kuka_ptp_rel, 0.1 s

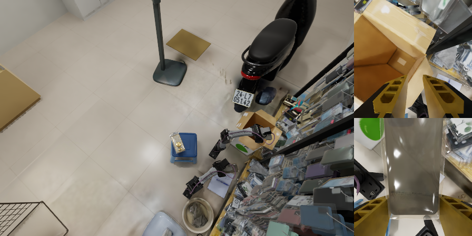R joints 71 78 59 -50 12 23, 131 43 142, 31 27 -91, 70 -71 3, 74. L joints 41 82 99 -78 5 8, 249 429 305, 41 25 -88, 52 -85 1, 28. Camera -58 -395 1801, -25 34 -91, 80 60 0

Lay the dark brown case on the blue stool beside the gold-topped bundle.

R: PTP_REL {A1 0.80, A2 -2.51, A3 -0.58, A4 -1.86, A5 -1.27, A6 -2.88}
R: GRIP(62.9)
L: GRIP(28.3)
